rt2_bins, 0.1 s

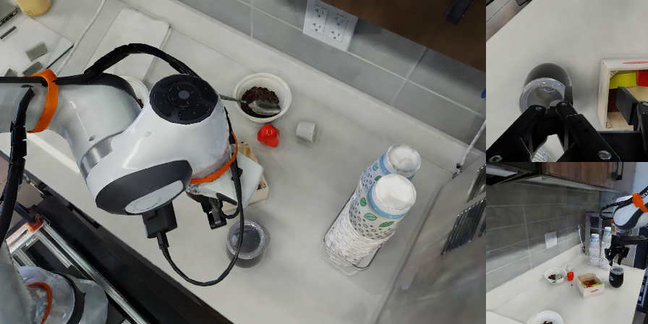R 321 -117 196, 2 1 -100, 53 85 2, 45. Camera 170 -318 852, 35 29 -89, 64 -76 0

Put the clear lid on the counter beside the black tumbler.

0 126 112 122 129 129 123 140
